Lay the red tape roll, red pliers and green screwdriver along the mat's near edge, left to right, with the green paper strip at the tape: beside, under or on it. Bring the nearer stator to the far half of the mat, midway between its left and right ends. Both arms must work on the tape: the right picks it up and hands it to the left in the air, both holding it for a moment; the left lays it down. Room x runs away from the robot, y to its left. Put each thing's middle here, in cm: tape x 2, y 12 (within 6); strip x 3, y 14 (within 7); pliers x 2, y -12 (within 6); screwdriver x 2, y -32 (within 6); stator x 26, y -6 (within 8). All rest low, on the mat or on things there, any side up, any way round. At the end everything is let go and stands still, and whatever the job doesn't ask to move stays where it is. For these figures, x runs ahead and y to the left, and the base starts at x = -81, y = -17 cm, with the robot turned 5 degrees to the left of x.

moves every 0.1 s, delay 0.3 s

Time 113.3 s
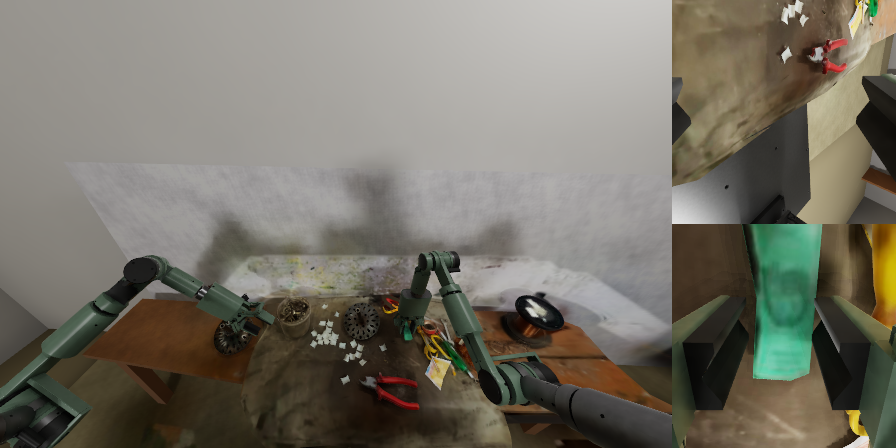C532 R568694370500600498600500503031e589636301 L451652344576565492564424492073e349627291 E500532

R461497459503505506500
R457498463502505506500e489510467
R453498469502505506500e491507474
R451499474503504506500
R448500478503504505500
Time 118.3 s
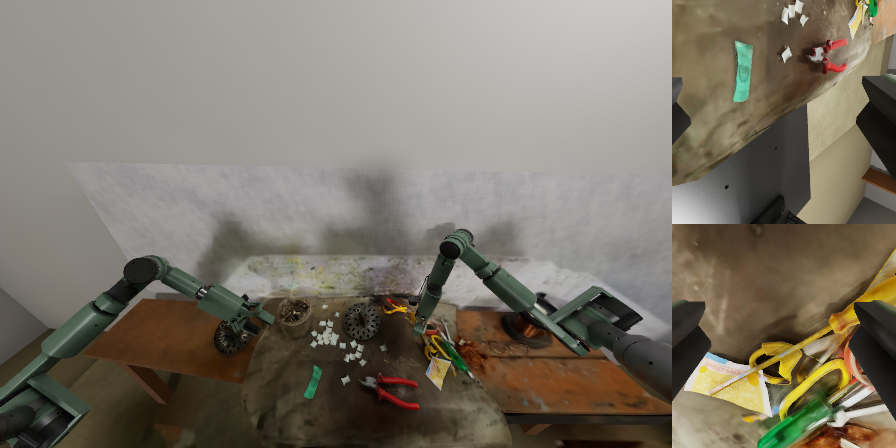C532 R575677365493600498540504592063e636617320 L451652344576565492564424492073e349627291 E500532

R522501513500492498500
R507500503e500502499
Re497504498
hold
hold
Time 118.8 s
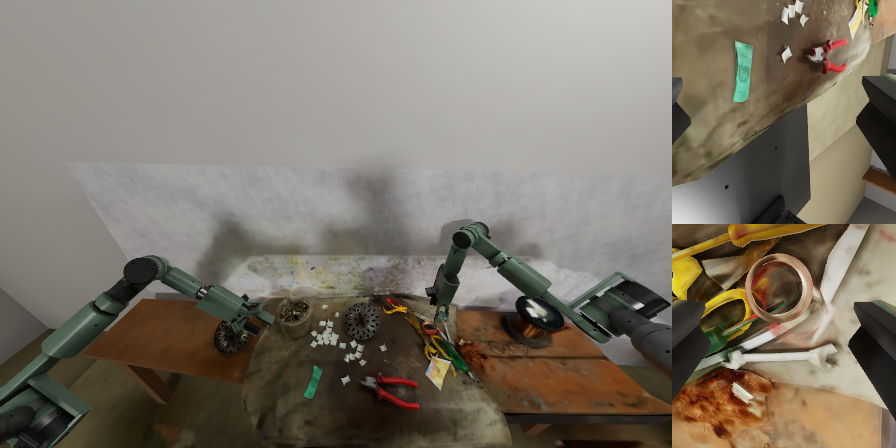C532 R594678377500600499518501598063e645609322 L451652344576565492564424492073e349627291 E500532

hold
R499505501497506497500
R498511502495512495500
R496518502492516493500
R497523502490519491500
R498530499493513494500
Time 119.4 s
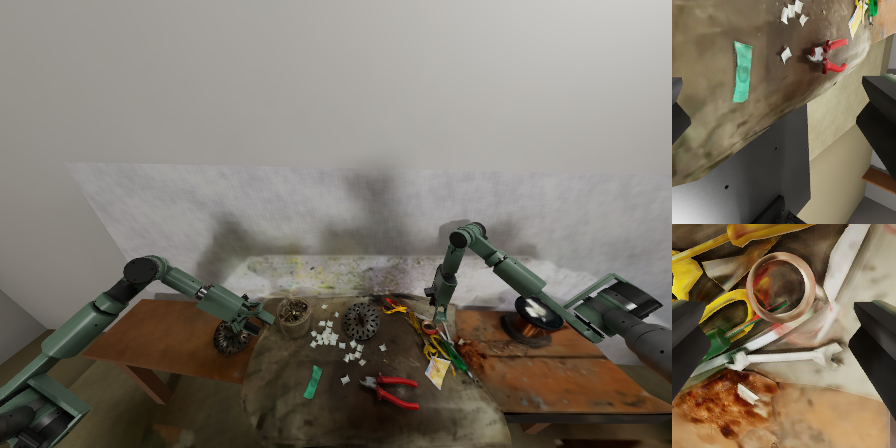C532 R593680377502600496524503597063e641611323 L451652344576565492564424492073e349627291 E500532

R500537496497506497500
R502530495499503499500e489515491
R502520495e493512491
R501510497
R500503499
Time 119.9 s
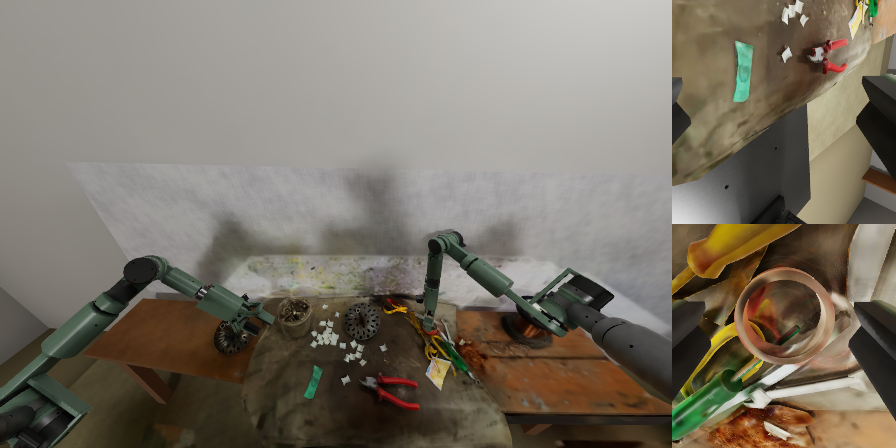C532 R593695376510598484545510589063e628613327 L451652344576565492564424492073e349627291 E500532

hold
hold
R501501500499500500461
R502502501498499500461
R501501501499499500469
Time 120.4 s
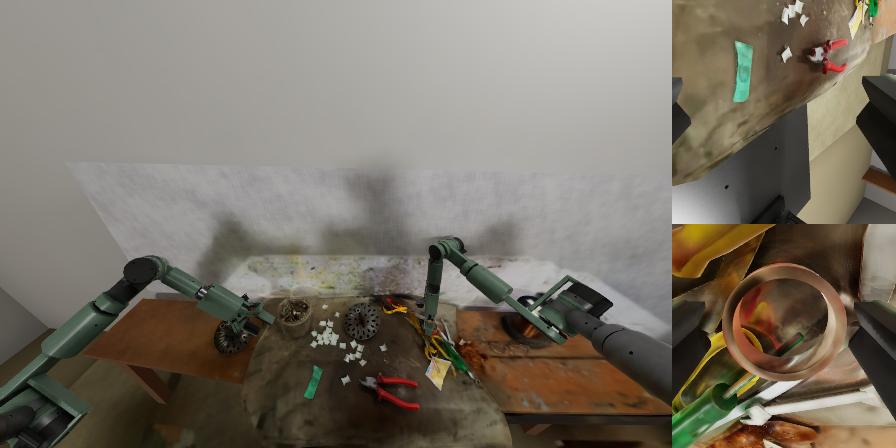C532 R594698375510598483546510588063e627616325 L451652344576565492564424492073e349627291 E500532

R500500501500500500476
R500489500500500500476
R500478500500500500476
R494460498501500503490
R489446497502500506490
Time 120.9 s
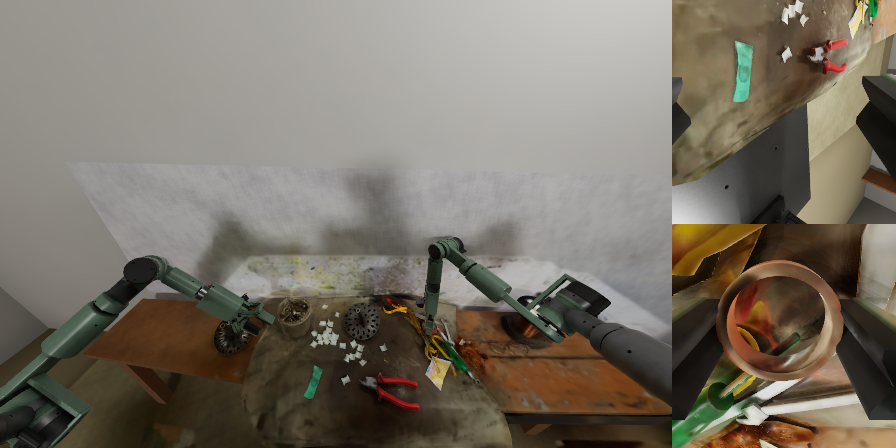C532 R594698375510598482545511588050e627615326 L451652344576565492564424492073e349627291 E500532

R474457492505498514490
R460472486508497522490e518519474
R458484481508498524490e517527465
R457488481508498524490
R457489481507497524490
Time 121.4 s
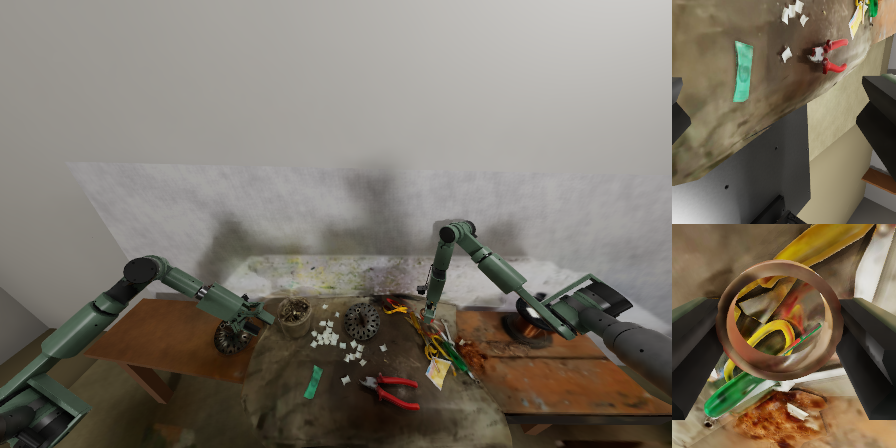C532 R584678373495599489542513590050e633614324 L451652344576565492564424492073e349627291 E500532

R457489482507498524490
R456488482508498524490 L505500500498499498500
R456488481508497524490 L510500500496499496500
R456488481507498524490 L523501499492498490500
R456489481507498524490 L534501500488496485500
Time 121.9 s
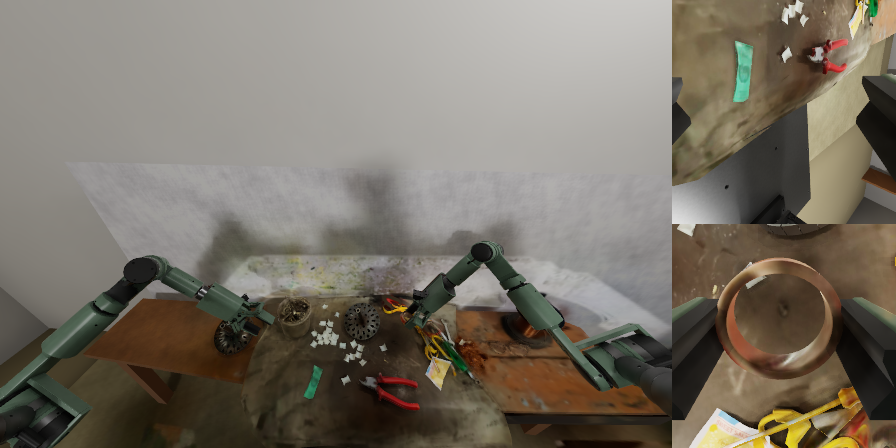C532 R562671364452588502531515594050e640627304 L452653344576564492564423493073e350628291 E500532

R456488481508498524490 L540501499485495482500
R456488481507498525490 L542500500485495481500
R456488482507498525490 L543500500485495481500
R456487482507498524490 L543500500485495482500
R456487481506498524490 L544500499485496482500
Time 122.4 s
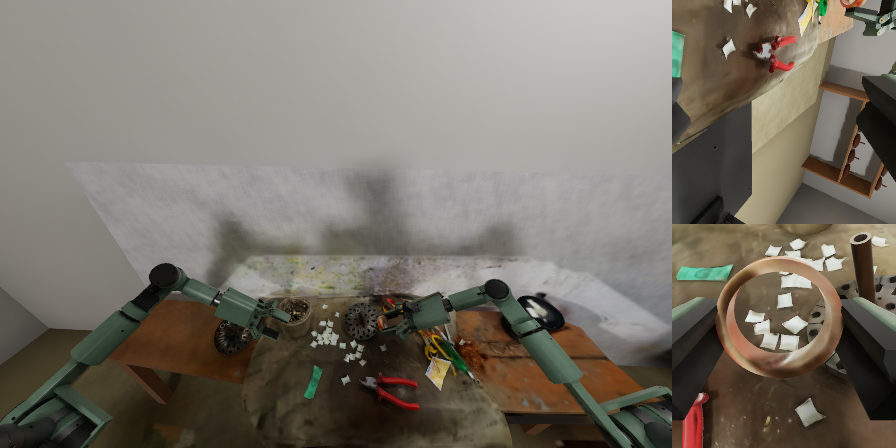C532 R537663354418557510519510598050e636640280 L467653344589543486544411512073e360635288 E500532

R455487482506498525490e451513470 L546500499485496481500
R460487484506498523490e452509478 L547499498488496485500
R464488485505498520490 L546499497491497490500
R480493492502499511490 L541499497496499495500
R494498498499500503490 L537499496
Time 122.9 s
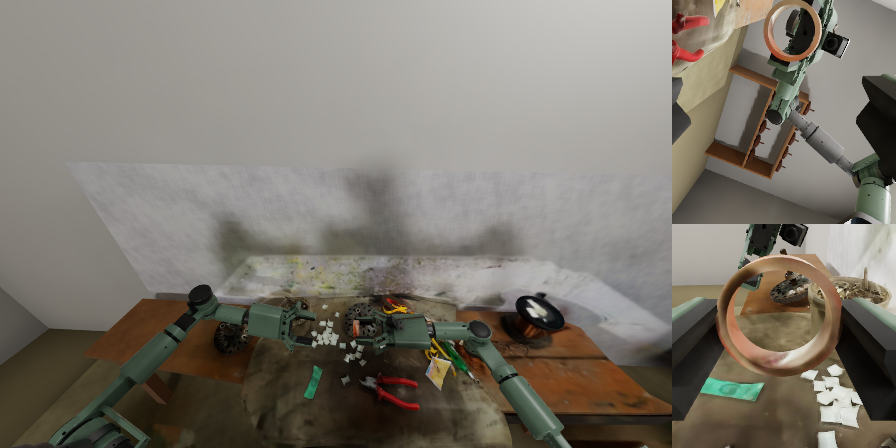C532 R514656345402514511511501599050e618648262 L490654344599507487512409539073e380643283 E500532

L527498497
L519499497
L510500499
L503499500
hold
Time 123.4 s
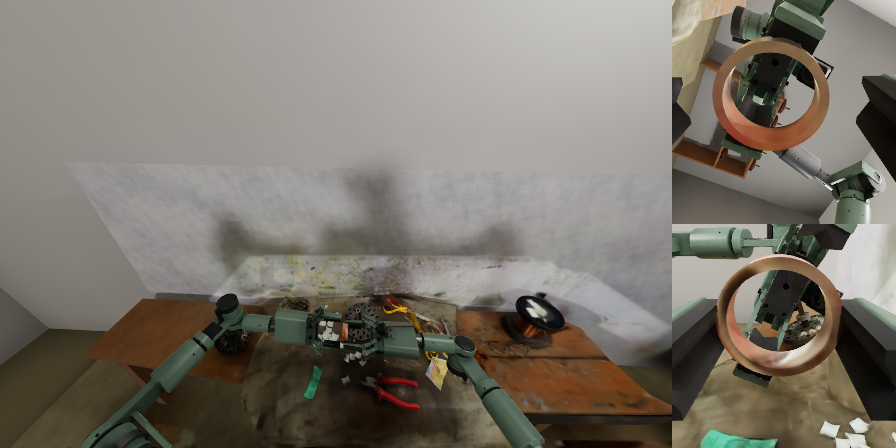C532 R507654342400500510510500600050e609649259 L509653342599499489504410544073e393645282 E500532

hold
L500500498500500500460
L499500496500500500460
L499500498500500500460
L500500500500500500474
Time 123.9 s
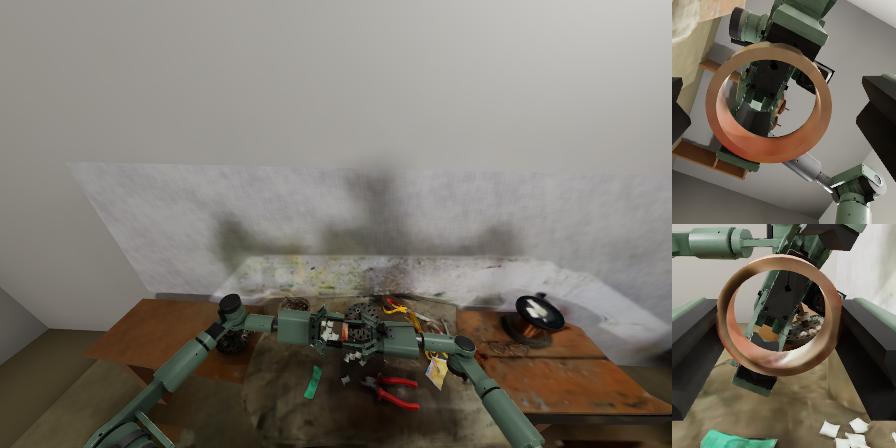C532 R507654342400500510510500600050e609649259 L510653343599499489504410544070e394645282 E500532

L500499500500500500474
L500500500500500500474
hold
hold
hold
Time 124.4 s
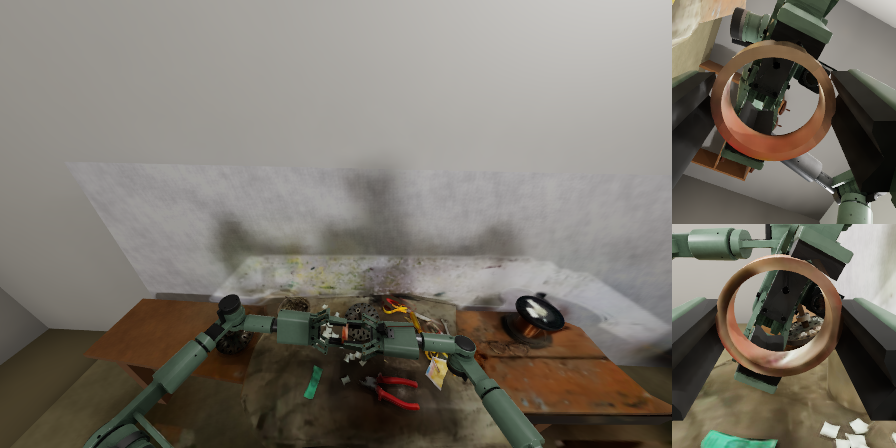C532 R507654342400500510510500600050e609649259 L510653342599500489504410543051e394645281 E500532

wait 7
R501500500500500500514
R501500500500500500514
R505500500499501499513
R509500499497503497506
R524502498493507492500 L498500500500500502490e487497506
R537503498490510487500 L495500501501500505490e482496507
R545507499489512485500 L487501502503501512490
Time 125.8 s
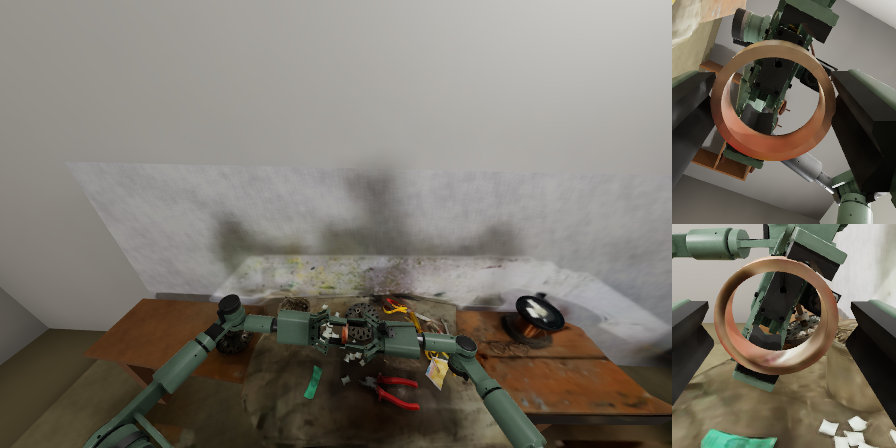C532 R508654342401501511511502599062e611649257 L510653342599500489504410544051e393645282 E500532

R547509499489513484500 L481502502504502518490
R548511501488513484500 L479505500505503521490
R548512503488513484500 L479508500506503522490
R548513504488512484500 L481511499507503523490
R547513504488512483500 L483514497507503523490
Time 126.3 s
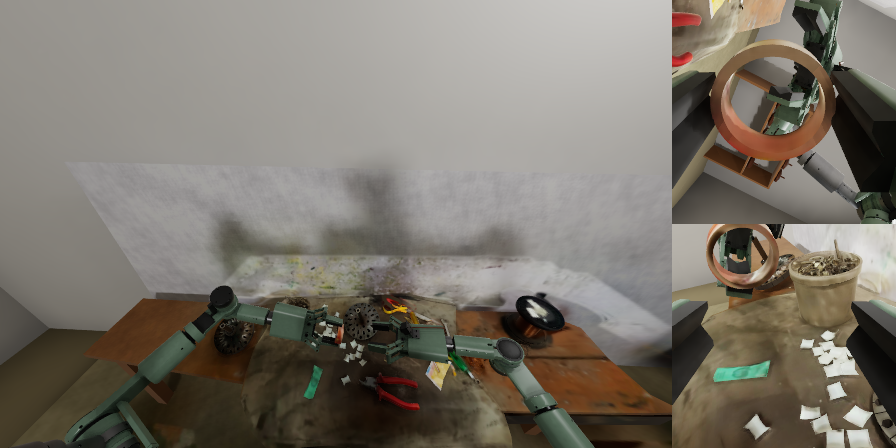C532 R528656342408529528533517593062e626646247 L505654342597520487523412541051e383642287 E500532

R547513505488512483500 L486517495506503523490
R548513505489512484500 L489519494506502523490
R548512505488513484500e512495521 L490520493506503523490
R547512504488513484500 L490521492506503523490
R547511505488512484500 L491520493506503523490
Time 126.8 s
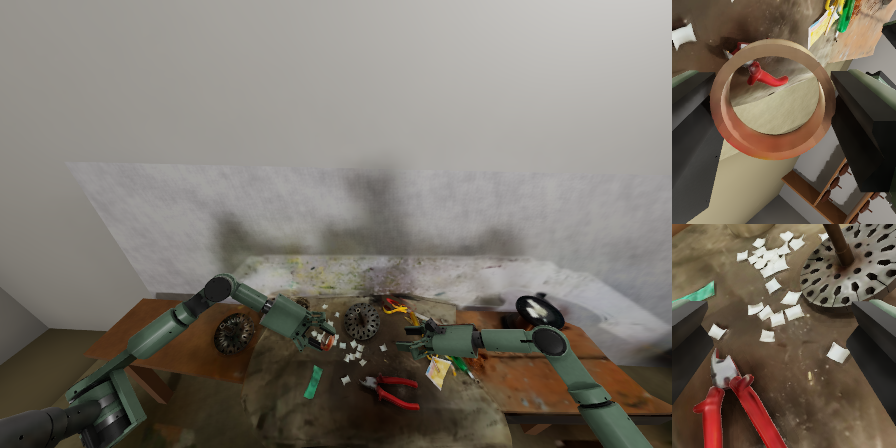C532 R553663344430561536561525576062e640642249 L496661340579560487560427532051e376634300 E500532

R547511505488512484500 L492520492506503522490
R547510506488512484500 L491520492505503522490e534491518
R547510505487513484500 L491520492505503523490
R547510505487513484500 L492519492505503523490
R547510505488512484500 L491520492505503523490
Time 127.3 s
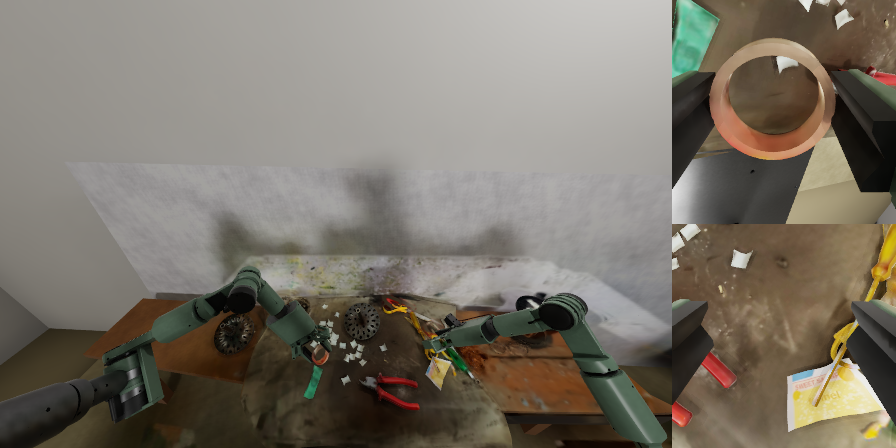C532 R579670346460586532583519552062e645639264 L490673336546588492587457523051e386627312 E500532

R542509505489511486500 L492525493505503521490
R537507504490510488500 L493530493505503519490
R520503502494506493500 L496532495502501510490
R505500501 L500532498500501503490
L499525500
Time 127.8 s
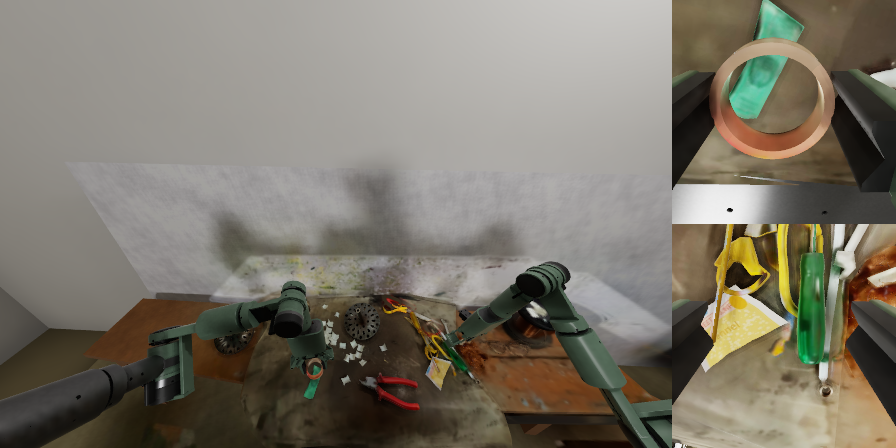C532 R602675348492598516596503529062e646635282 L485686331506600499599494516051e406623318 E500532

L499518499
L500509500
L500503500
hold
hold
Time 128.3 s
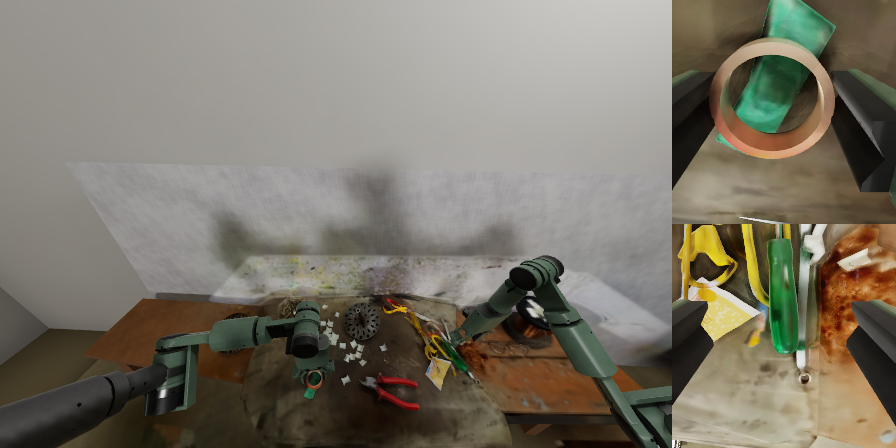C532 R606676349496599513597500526062e646634285 L484699331500600500599500516051e410625315 E500532

hold
R502512495499499500481 L500499500500500500517
R505523490498499499481 L500499500500500500517
R506533490497500499485 L500495500501500500516
R505538492497500499500 L500490500501500500508
R502535495 L498473500501502500500
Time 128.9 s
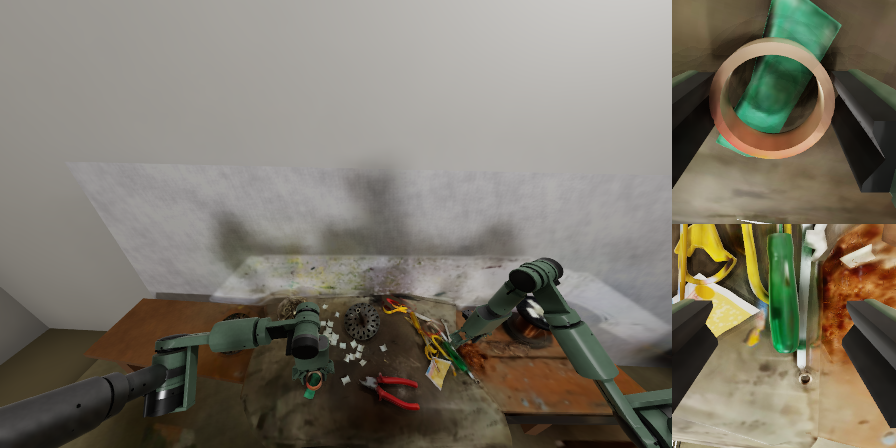C532 R606679348497599512596500526050e646634284 L484699330500600499599500516056e410625315 E500532

R500530500 L497459501502503500500e499485516
R499521502 L487455505503504500500e491484518
R500515500 L476455509503505500500
R500507500 L471465510503503500500
R500502500 L470475510502503500500
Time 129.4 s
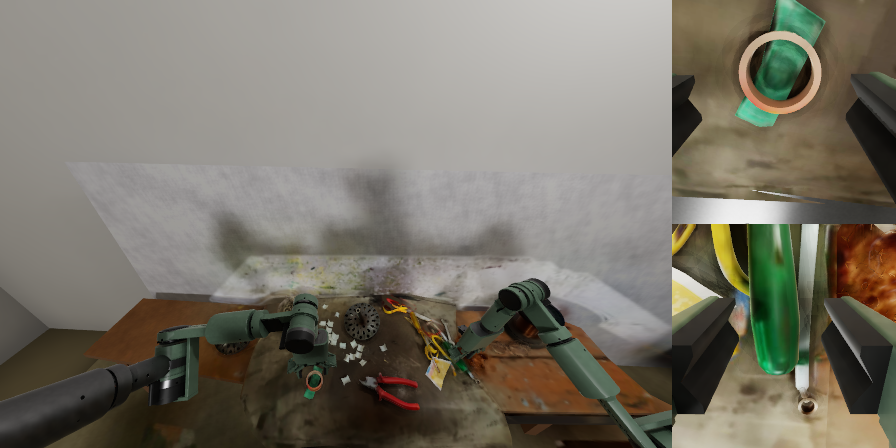C532 R608696346498600509596500526041e646637276 L483687331500600502599500511066e409622319 E500532

L482488506
L495497502
L500499500
hold
R500500500499500500460
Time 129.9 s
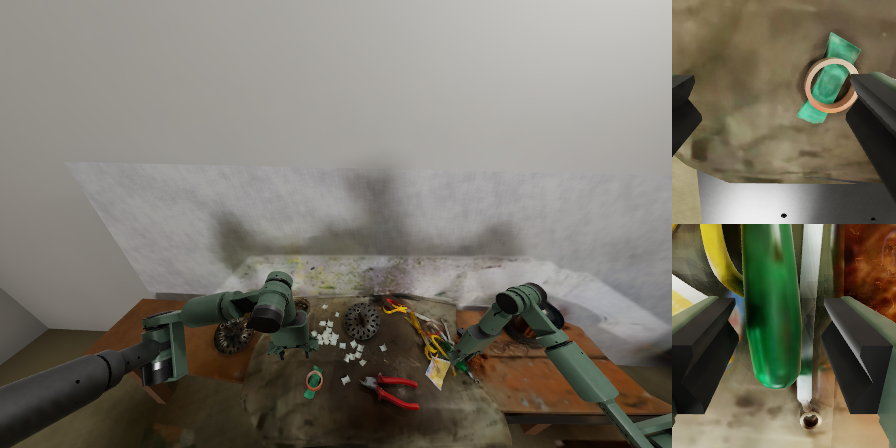C532 R608698345498600509596500526041e646637275 L471673335500600506600499507066e400617324 E500532

R499500499499500500460
R499500500500500500469
R500500500500500500485
R500494500499500500485
R499488500499500500485
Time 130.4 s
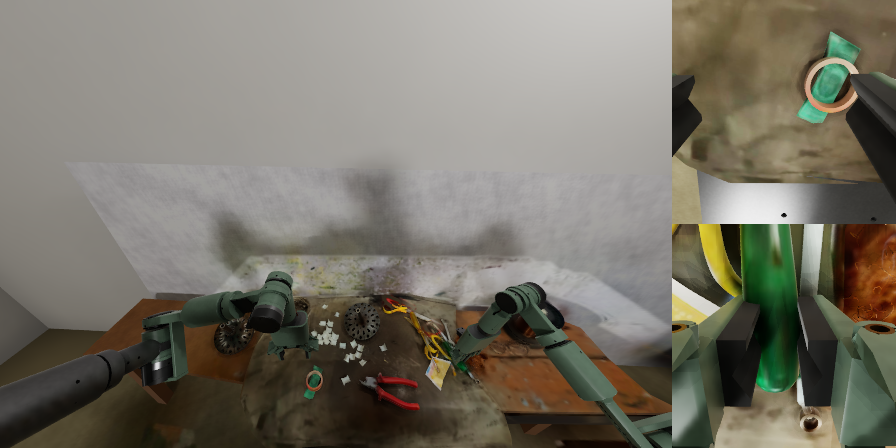C532 R608699346498600508597500526016e646637275 L471673335500600506600499507066e400617324 E500532

R499472494500494501490
R498458489500489501490
R498471482500482500490
R498487478501477500490
R498497474500476500490
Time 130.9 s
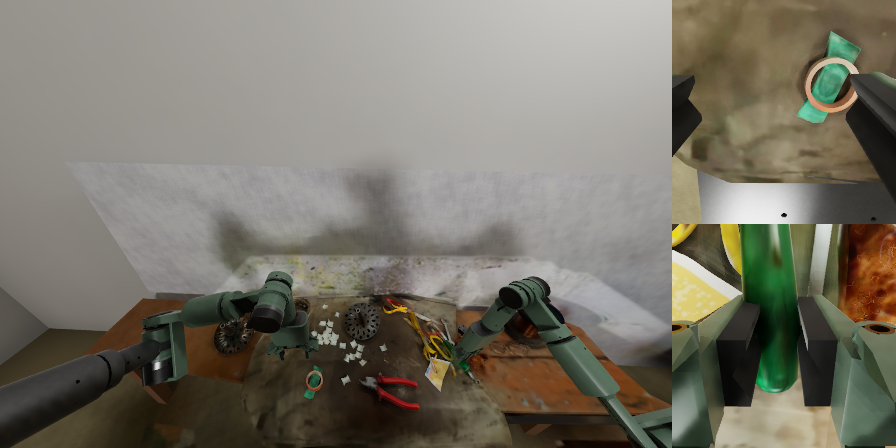C532 R607691343497600507595501532016e647636276 L471673335500600506600499507066e400617324 E500532

R498500474500476500490
R497501474500477500490
R498502473500477499490
R497502474500476500490
R497501474500476500490
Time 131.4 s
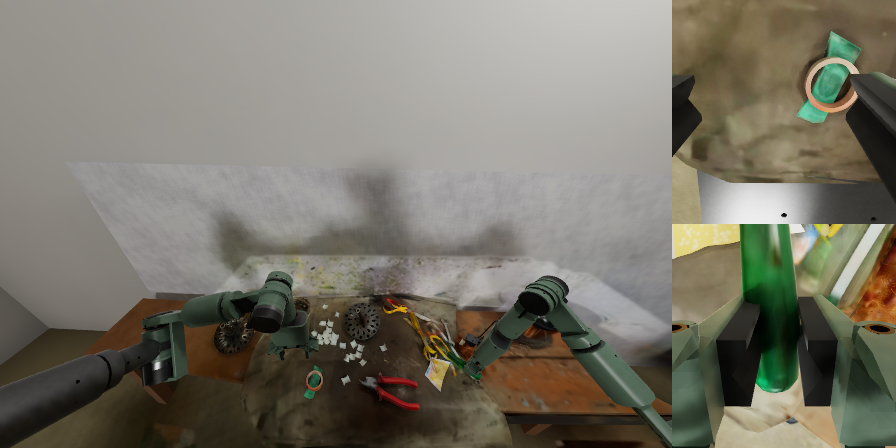C532 R605685332493600506573501569016e656631273 L471673335500600506600499507066e400617324 E500532

R498504474500477500490
R498509475499477500490
R499521483499486500490
R499530492500494500490
R500526496
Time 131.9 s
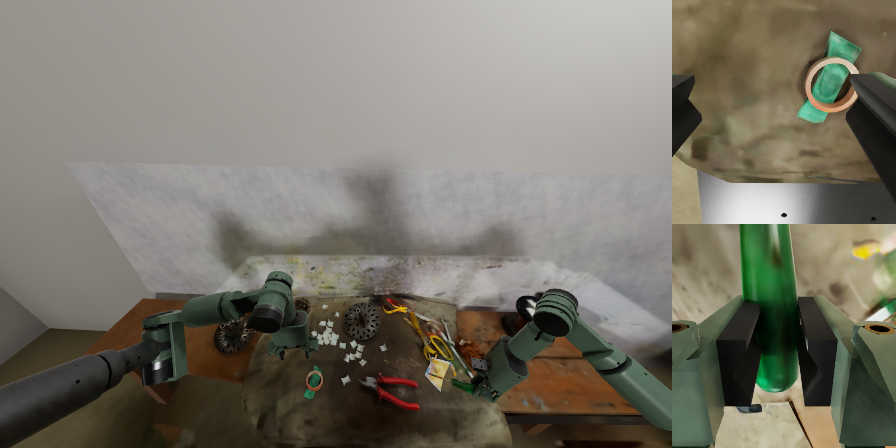C532 R604686318491600503535501594016e664627267 L471673335500600506600499507066e400617324 E500532

R500519498
R500510500
R500503500
hold
hold
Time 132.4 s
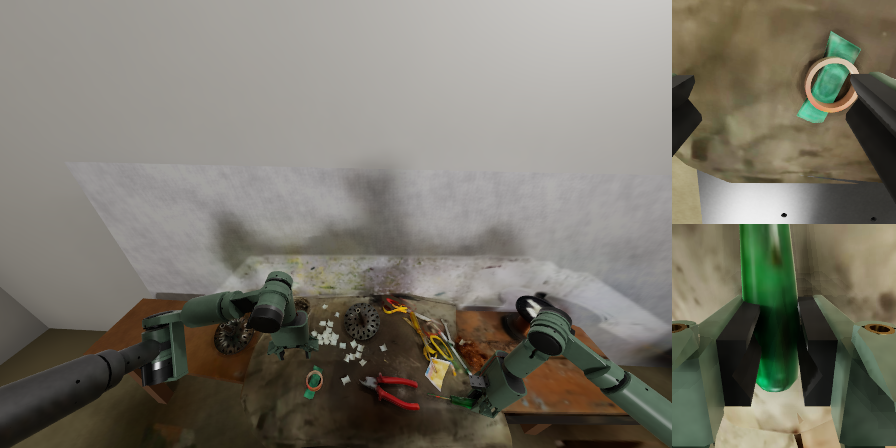C532 R604697315491600502525501597016e666627262 L471673335500600506600499507066e400617324 E500532

R500499500500500500529
R500499500500500500529
R500495500500501500526
R500491500500501500509
R500477501500502500500
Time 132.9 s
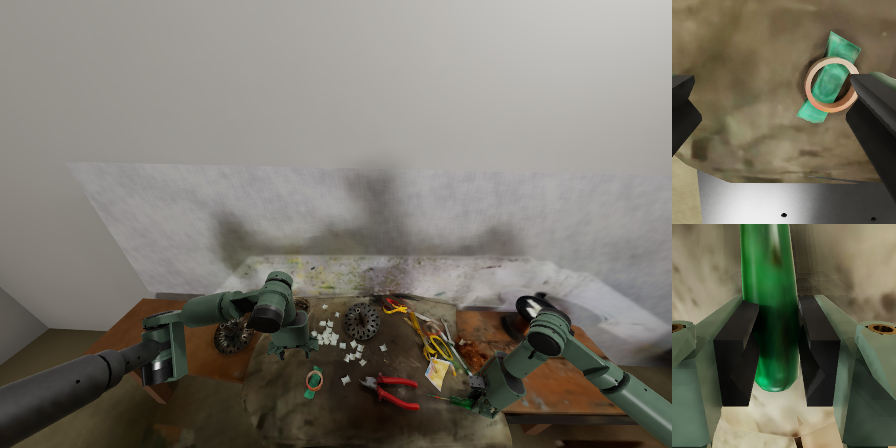C532 R604698315491600502526501597026e666627262 L471673335500600506600499507066e400617324 E500532

R500464502500504499500
R498458511500505499500
R496457519501505500500
R494465525501504500500
R493475527500503500500
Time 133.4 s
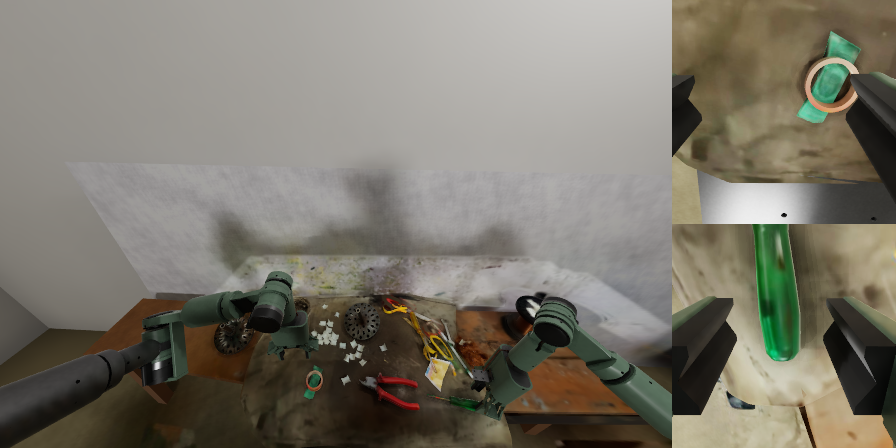C532 R603687315492600501530501595042e665626267 L471673335500600506600499507066e400617324 E500532

R495487517
R498496505
hold
hold
hold
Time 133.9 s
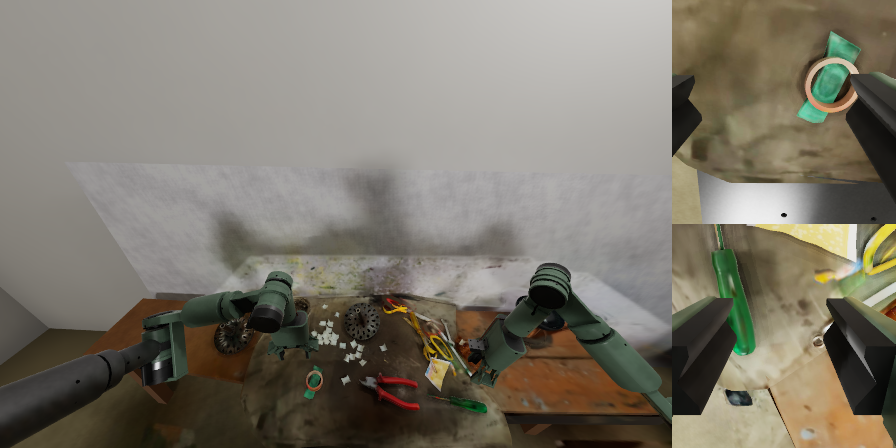C532 R601673326492600503535500594042e660626282 L471673335500600506600499507066e400617324 E500532

hold
hold
hold
hold
hold
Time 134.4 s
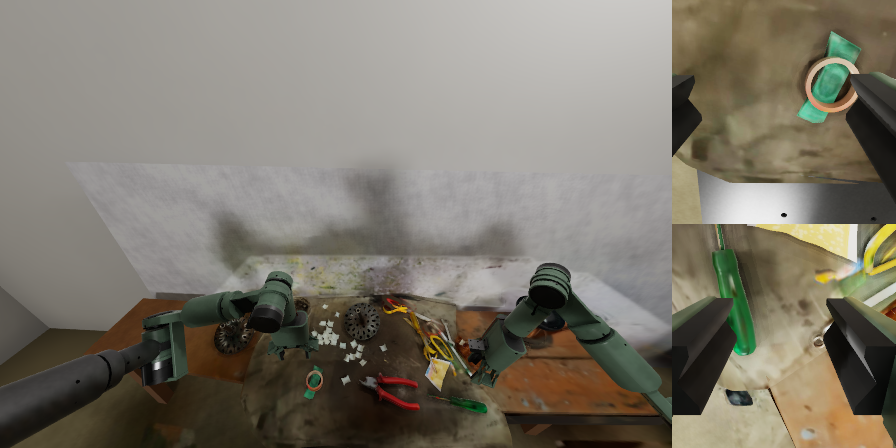C532 R601673326492600503536500593042e660626282 L471673335500600506600499507066e400617324 E500532

hold
hold
hold
hold
hold
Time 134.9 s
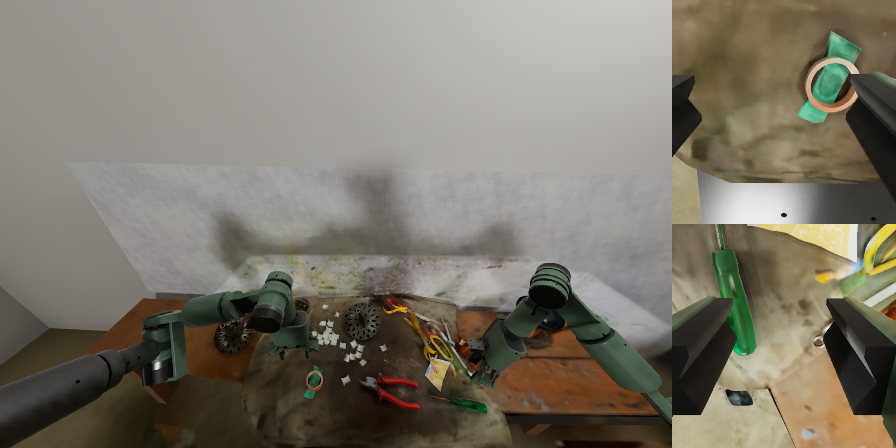C532 R601673326492600503536500593042e660626282 L471673335500600506600499507066e400617324 E500532

done
